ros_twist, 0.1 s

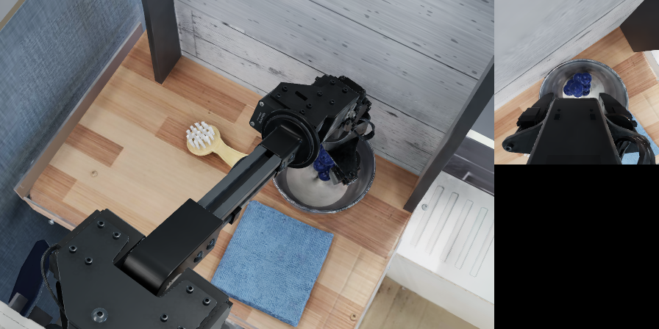R 386 -37 67, 17 2 -99, -55 -83 -11, 52. Camera 80 -112 770, 33 18 -93, 49 -87 0

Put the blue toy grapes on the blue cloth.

twist: {linear: {x: 0.000, y: 0.000, z: 0.000}, angular: {x: 0.00, y: 0.00, z: 0.00}}
gripper: {position: 0.052}
